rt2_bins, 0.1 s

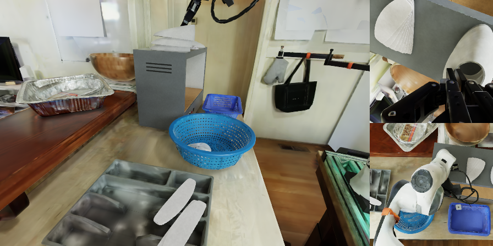R 721 -108 434, 57 -18 -80, -25 89 -38, 4. Camera 403 608 401, 35 -83 -44, -92 -40 4

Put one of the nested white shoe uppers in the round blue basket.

0 123 129 143 128 128 126 254
